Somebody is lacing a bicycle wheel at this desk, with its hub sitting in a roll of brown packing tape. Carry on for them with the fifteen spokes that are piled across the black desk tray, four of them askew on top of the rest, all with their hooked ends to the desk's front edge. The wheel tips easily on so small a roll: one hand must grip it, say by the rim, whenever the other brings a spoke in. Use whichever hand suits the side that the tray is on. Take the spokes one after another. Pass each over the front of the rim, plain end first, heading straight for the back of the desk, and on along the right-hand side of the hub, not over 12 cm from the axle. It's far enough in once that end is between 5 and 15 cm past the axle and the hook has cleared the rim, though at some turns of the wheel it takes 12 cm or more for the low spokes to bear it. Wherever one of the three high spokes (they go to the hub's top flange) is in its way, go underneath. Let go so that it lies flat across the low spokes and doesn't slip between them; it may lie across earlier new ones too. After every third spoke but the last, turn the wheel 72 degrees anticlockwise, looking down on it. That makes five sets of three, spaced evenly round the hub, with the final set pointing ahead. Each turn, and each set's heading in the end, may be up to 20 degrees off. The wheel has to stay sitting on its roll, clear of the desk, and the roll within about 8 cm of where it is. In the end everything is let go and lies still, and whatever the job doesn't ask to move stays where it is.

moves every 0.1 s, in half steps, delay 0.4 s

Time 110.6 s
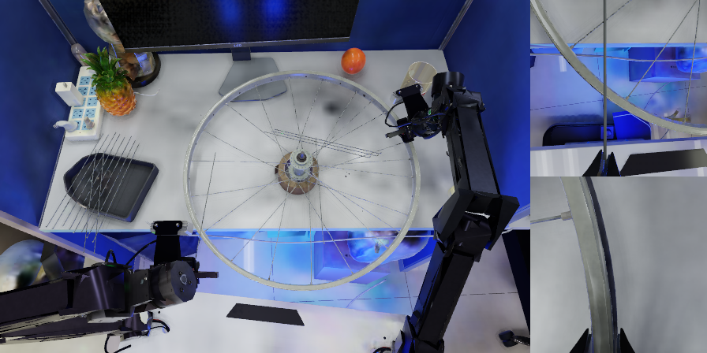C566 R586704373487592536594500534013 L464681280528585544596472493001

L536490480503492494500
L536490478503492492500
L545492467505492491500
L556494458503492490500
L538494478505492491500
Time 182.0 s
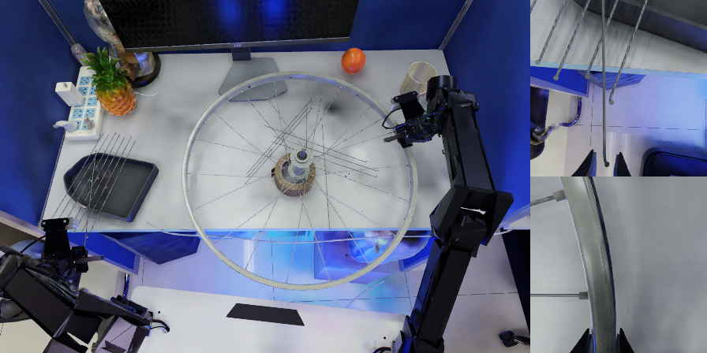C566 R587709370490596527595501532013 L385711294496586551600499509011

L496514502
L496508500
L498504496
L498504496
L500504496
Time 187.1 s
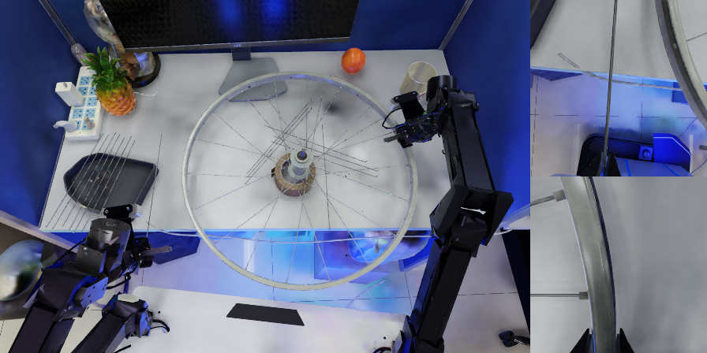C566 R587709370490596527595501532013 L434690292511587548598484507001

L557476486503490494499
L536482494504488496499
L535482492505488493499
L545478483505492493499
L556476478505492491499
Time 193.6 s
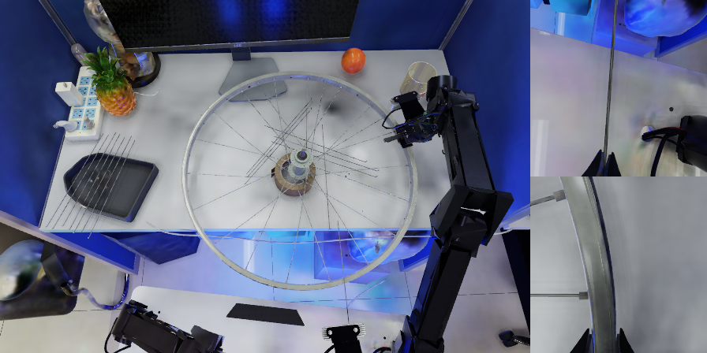C566 R587709370490596527595501532013 L541701242517587547597476510001

L494496557507502509499
L494498563507502507499
L495498585507500505499
L499490566506500501499
L500488558506502503499
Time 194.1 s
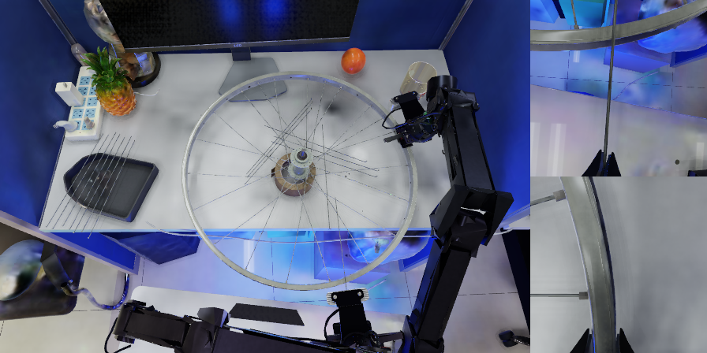C566 R587709370490596527595501532013 L541702255508588546598486510001

L499490564507504507499
L497494585507502509499
L493500565507500509499
L492502557509502509499
L494502563509502511499
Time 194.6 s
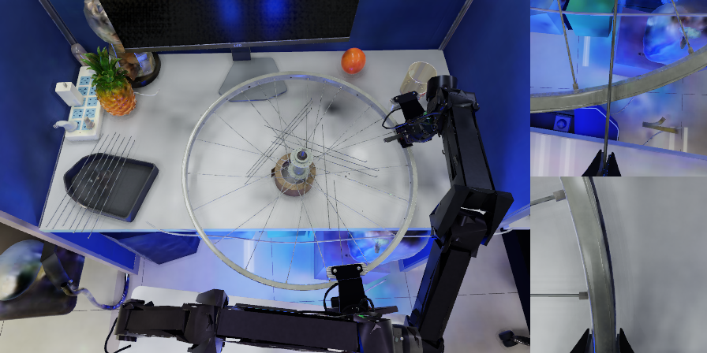C566 R587709370490596527595501532013 L541702269504589546599491508001

L497504585511500513499
L491502567511500511499
L490500561513502509499
L496500561513502505499
L497502569513500505499
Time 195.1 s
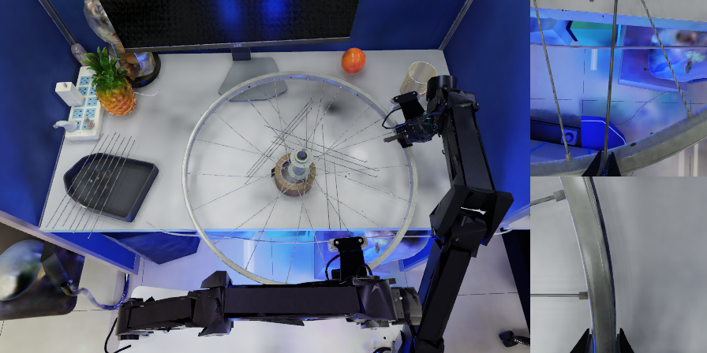C566 R587709370490596527595501532013 L541704282499589547600497508001

L495502567513500505499
L497496545510500503499
L499500532510500501499
L497504528510500503499
L495506531510500503499
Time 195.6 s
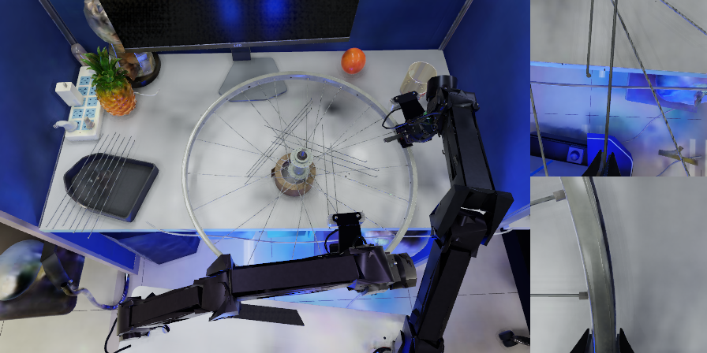C566 R587709370490596527595501532013 L540707296495587549600501509001

L493504531510500503499
L495502529510500501499
L497498526510500501499
L498496524510500499499
L496496523508498501499
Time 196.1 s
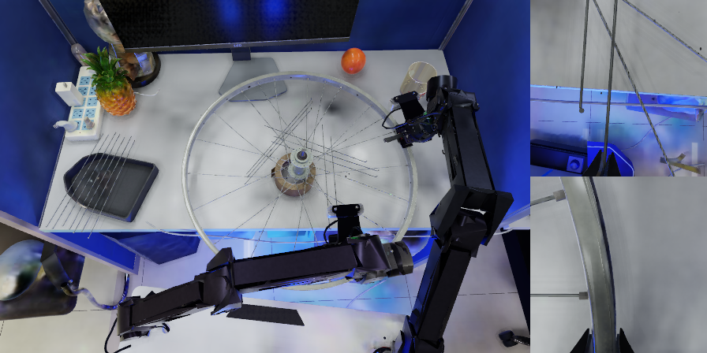C566 R587709370490596527595501532013 L540709301495586550600502508001

L496492517508498501499
L495492513506498501499
L493494511506500501499
L493494511506500501499
L497490508506500501499
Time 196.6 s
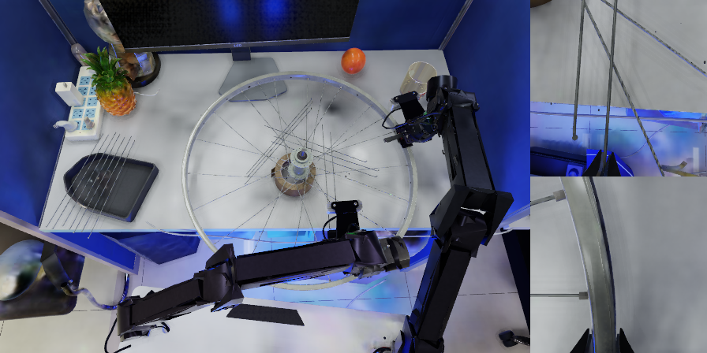C566 R587709370490596527595501532013 L540711304495585552600501508001

L497488508
L497490506
L497492506
L497492506
L498496504
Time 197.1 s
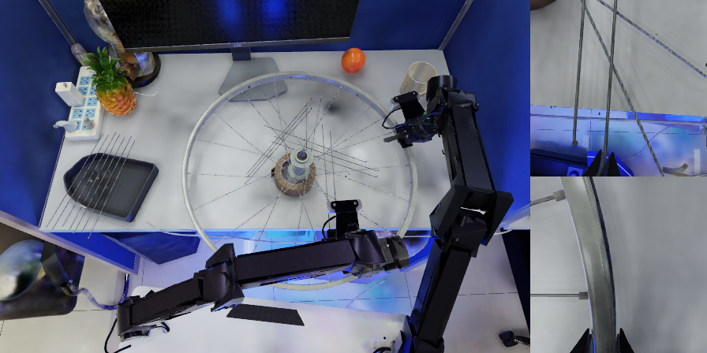C566 R587709370490596527595501532013 L540711305495585553600502507001

L498496502
L500500500
hold
hold
L500500500500500500514
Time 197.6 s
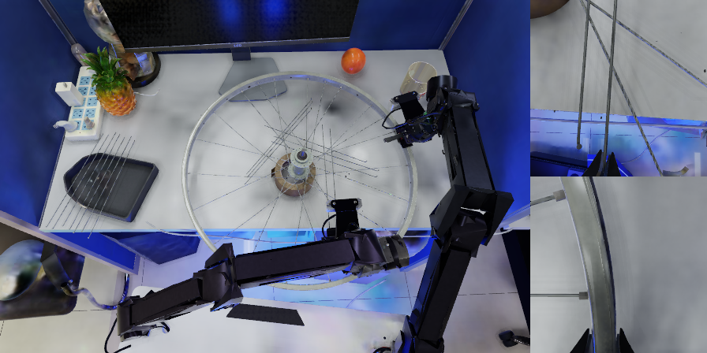C566 R587709370490596527595501532013 L540710305494584554600502508001

L500500500500500500510
L500500500500500500506
hold
hold
hold
L501466494501500492500
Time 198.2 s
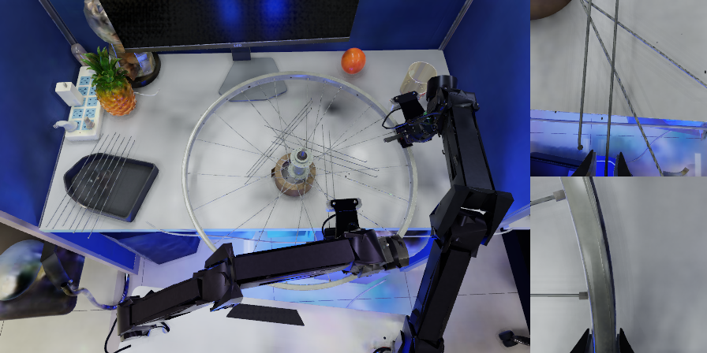C566 R587709370490596527595501532013 L540710305494584554600502508011

L501434486500500484500
L476410482502502480500
L454410479500504480500
L440448486499504488500
L435482495497504494500
L433506497496506500500
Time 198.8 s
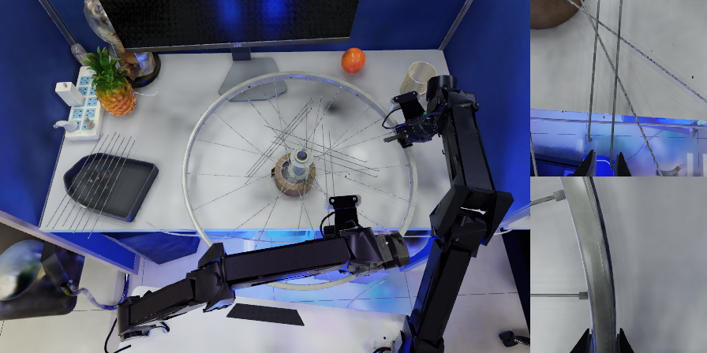C566 R587709370490596527595501532013 L538702305499583555600497507011

L458504498
L460500498
L443506498498506498500
L431502497498506500500
L458500500
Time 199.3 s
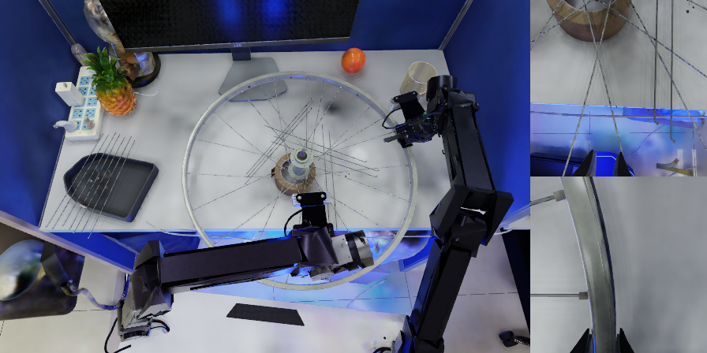C566 R587709370490596527595501532013 L522692303505583555600491505011

L458504498496504500500
L443508498496506500500
L431504497496506500500
L458502498
L458504498498506500500
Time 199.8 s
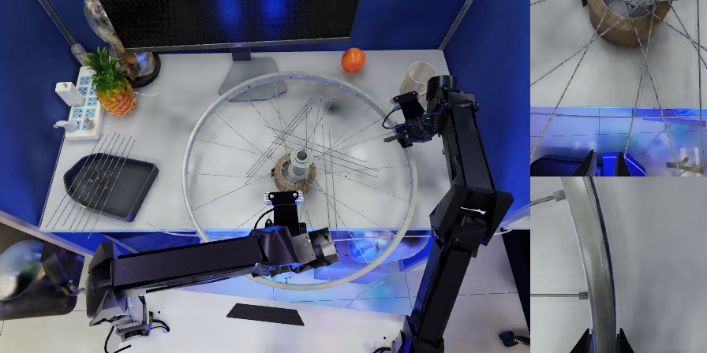C566 R587709370490596527595501532013 L507692302506583555600492501011

L443506496498506500500
L431504497496506502500
L458504498496504500500
L456506499496506500500
L441508496496506502500
